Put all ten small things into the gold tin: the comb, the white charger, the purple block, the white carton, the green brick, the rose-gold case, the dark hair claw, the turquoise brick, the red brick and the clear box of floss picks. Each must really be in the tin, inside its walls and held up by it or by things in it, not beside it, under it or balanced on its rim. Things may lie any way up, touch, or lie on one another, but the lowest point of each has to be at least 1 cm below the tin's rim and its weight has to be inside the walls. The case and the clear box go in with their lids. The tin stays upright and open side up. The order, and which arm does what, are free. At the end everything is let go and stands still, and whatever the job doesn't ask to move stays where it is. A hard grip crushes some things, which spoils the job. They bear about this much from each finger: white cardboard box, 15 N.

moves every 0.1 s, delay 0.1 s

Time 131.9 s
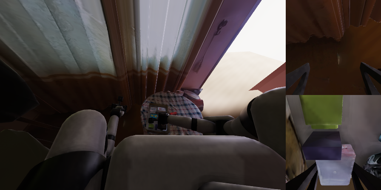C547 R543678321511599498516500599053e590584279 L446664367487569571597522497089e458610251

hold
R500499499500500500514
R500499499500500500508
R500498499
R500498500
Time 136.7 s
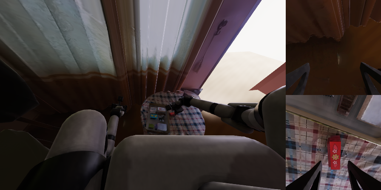C547 R579672354500600499480501598045e600568284 L446664367487569571597522497089e458610251

R497510499
R498508500
R498505501
R498505501
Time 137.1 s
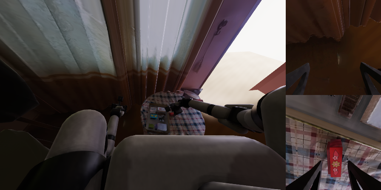C547 R579676354500600499479501598045e598571284 L446664367487569571597522497089e458610251

R498506501
R498508500
R498507499
R498503500501499501495
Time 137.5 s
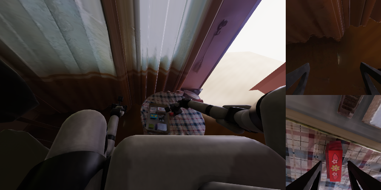C547 R579678354501600499479501598045e596572285 L446664367487569571597522497089e458610251

R498501501501499501495
R499499501501500500492
R500500500501501500492
R499500500501500500492
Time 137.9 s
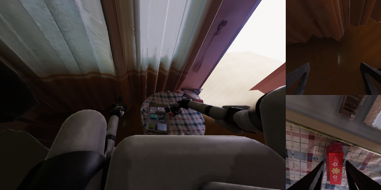C547 R578678354500600499479501598035e596572285 L446664367487569571597522497089e458610251

R500500500501501500492
R500499500500500500492
R500499500500500500492
R499499500500500500492
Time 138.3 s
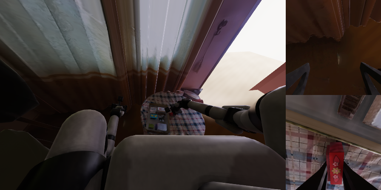C547 R579679354500600500479500598023e596573285 L446664367487569571597522497089e458610251

R499499500500500500495
R500499500500500500495
R500499500500500500506
hold
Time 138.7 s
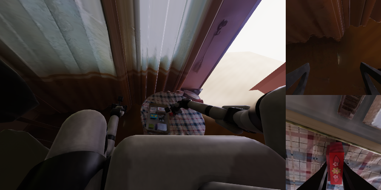C547 R579679354500600500479500598023e596572284 L446664367487569571597522497089e458610251

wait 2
R500486500
R500473500
R501464501
R506461504
R495469497500503499500
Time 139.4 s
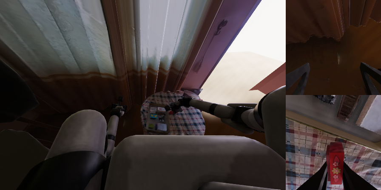C547 R577670354499600501479499598023e600568283 L446664367487569571597522497089e458610251

R483476491499505500500
R471486487499505500500
R467494486499505500500
R467498486499505500500
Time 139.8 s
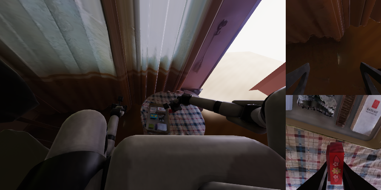C547 R571662351501600501486499599023e603563282 L446664367487569571597522497089e458610251

R463498487500505501500
R462498486500505501500
R462499485499505502500
R462499486500505502500
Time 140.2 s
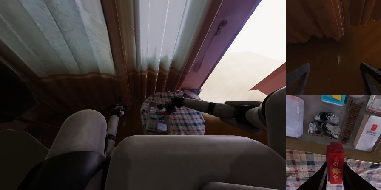C547 R558662346501600500494500600023e600566283 L446664367487569571597522497089e458610251

R463498487500505501500
R461499486499505501500
R461499487500505501500
R461499487500505501500
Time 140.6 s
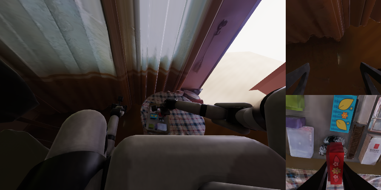C547 R546662341501600500503500600023e595571285 L446664367487569571597522497089e458610251

R461501485500505501500
R463505486500505501500
R464509487500505501500
R477506492
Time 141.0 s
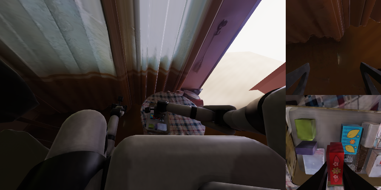C547 R531663336500600500511500599023e588577286 L446664367487569571597522497089e458610251

R487512494500502500500
R492517496501503499500
R491519495500504500500
R491510497
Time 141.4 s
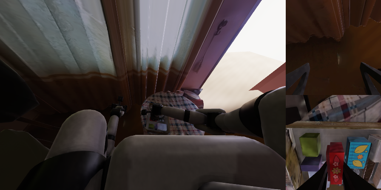C547 R525669333500600500514500599023e582582286 L446664367487569571597522497089e458610251

R497507502
R500508505
R499509503
R498508500
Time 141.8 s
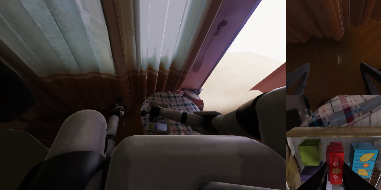C547 R524673332500600500516500599023e580585285 L446664367487569571597522497089e458610251

R498507502
R499506503
R499506502
R498506502
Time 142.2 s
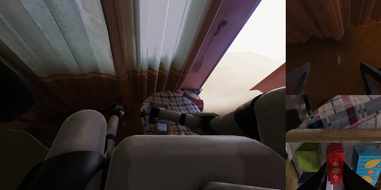C547 R524676332499600499516501599023e579586284 L446664367487569571597522497089e458610251

R499503502
R499500502
R499498503
R499498503
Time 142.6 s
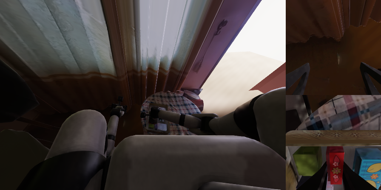C547 R524678332499600499516501599023e578587284 L446664367487569571597522497089e458610251

R499498503
R499499502
hold
hold
hold
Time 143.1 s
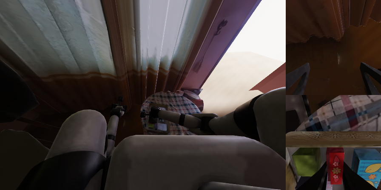C547 R524677332499600500516500599023e578587284 L446664367487569571597522497089e458610251

hold
R500499500500500500514
R500499500500500500508
R500498500
R500497500
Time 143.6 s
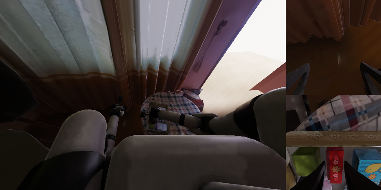C547 R524677333499600500516500599032e578587284 L446664367487569571597522497089e458610251

R500478499
R500459499
R506455504
R515463507
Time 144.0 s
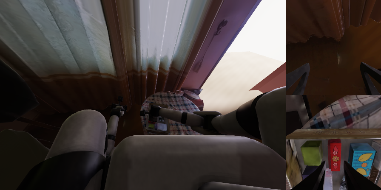C547 R523668333498600502515499599031e581584285 L446664367487569571597522497089e458610251

R522471503
R521471501
R517468502
R518468503
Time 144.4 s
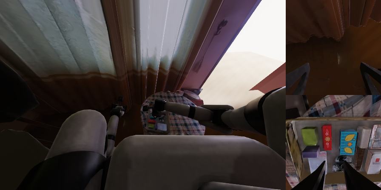C547 R529656336499600502515498599031e588575287 L446664367487569571597522497089e458610251

R519469503
R519469503
R512480501
R506491499
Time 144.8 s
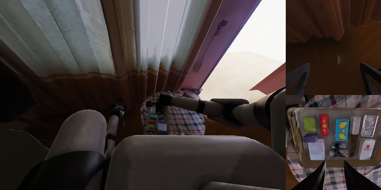C547 R536645339499600502515498599031e594568288 L446664367487569571597522497089e458610251

R501498496
R500499495
R500499494
R500499494
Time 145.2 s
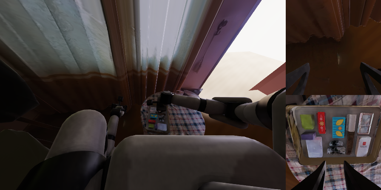C547 R536644339500600503515498599031e595566288 L446664367487569571597522497089e458610251

R500498497
R500499498
hold
hold
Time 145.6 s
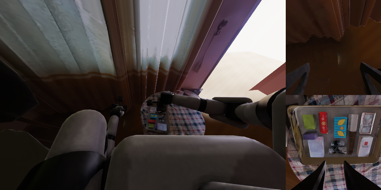C547 R536644339499600501516499599031e595566288 L446664367487569571597522497089e458610251

hold
hold
hold
hold
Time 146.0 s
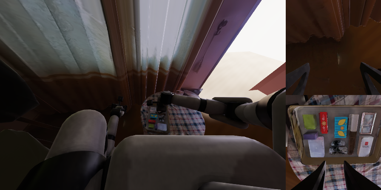C547 R536644338499600501516499599031e595566288 L446664367487569571597522497089e458610251

hold
hold
hold
hold
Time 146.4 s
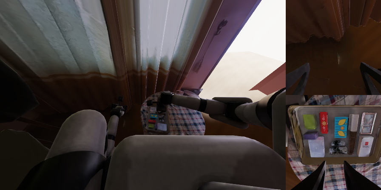C547 R536644338499600501516499599031e595566288 L446664367487569571597522497089e458610251

hold
hold
hold
hold
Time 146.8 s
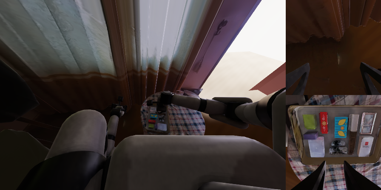C547 R536644338499600501516499599031e595566288 L446664367487569571597522497089e458610251

done
